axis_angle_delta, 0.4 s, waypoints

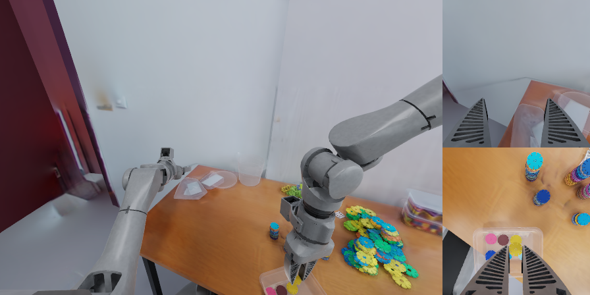R 42 -179 66, -1 0 -100, 25 -97 0, 25. L 508 233 117, 88 1 -47, 1 -100 -1, 119. Base. Camera -240 25 584, 90 -1 -43, -1 -100 0

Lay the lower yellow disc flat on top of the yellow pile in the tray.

right position: 0.0 0.0 -1.9; rotation: -0.09 0.90 -0.43 0.3; gripper: 2.1
left position: 0.0 0.0 0.0
base: 0.0 0.0 0.0
